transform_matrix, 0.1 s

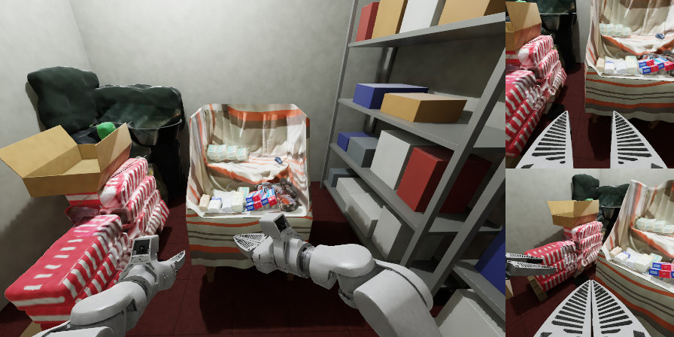R 478 72 103, 62 66 -42, 73 -69 0, 0. L 468 283 42, 82 12 -56, 14 -99 -1, 73. Base. Camera 37 27 566, 89 0 -46, 0 -100 0
right matrix: 0.290 0.727 0.623 0.478 0.306 -0.687 0.659 0.072 0.907 -0.001 -0.421 0.103; gripper: 0.000
left matrix: 0.557 0.136 0.819 0.468 0.072 -0.991 0.116 0.283 0.827 -0.006 -0.562 0.042; gripper: 0.073
base: 0.000 0.000 0.000

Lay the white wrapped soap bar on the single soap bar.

right matrix: 0.291 0.726 0.624 0.478 0.307 -0.688 0.658 0.072 0.906 0.000 -0.423 0.103
left matrix: 0.558 0.134 0.819 0.468 0.070 -0.991 0.114 0.284 0.827 -0.006 -0.562 0.042; gripper: 0.072
base: 0.009 -0.002 -0.003
